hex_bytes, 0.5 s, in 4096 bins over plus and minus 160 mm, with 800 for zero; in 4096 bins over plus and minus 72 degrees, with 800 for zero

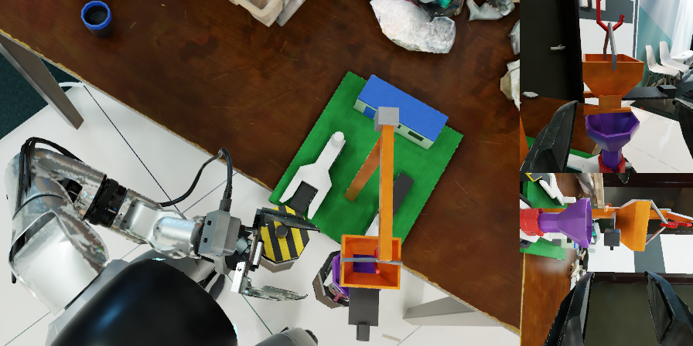R 141 814 -54, -10 0 99, 0 -100 0, 40. L 54 799 84, 94 -25 -22, -23 -1 -97, 76. Camera 987, 0 97 24, 100 0 0

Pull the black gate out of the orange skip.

done
